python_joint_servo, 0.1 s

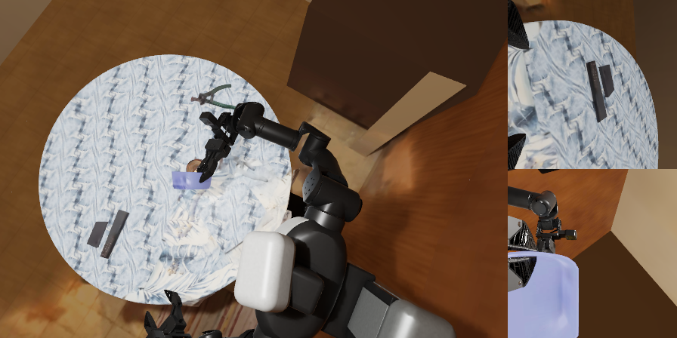R joints -14 -32 5 -90 -51 43 84, 400 -122 294, -1 97 23, 79 15 -59, 4. L joints 20 10 29 -153 -15 74 -55, 371 346 208, 78 -19 -60, -24 -97 0, 92. Camera 188 -119 1281, 6 -12 -99, -91 -42 0
right.servo_j([-0.240, -0.563, 0.082, -1.579, -0.896, 0.745, 1.463])
right.gripper.move(0.004)
left.servo_j([0.356, 0.168, 0.505, -2.672, -0.255, 1.284, -0.955])
left.gripper.move(0.092)

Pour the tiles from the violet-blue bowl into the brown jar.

right.servo_j([-0.328, -0.648, 0.187, -1.682, -0.795, 0.770, 1.491])
right.gripper.move(0.000)
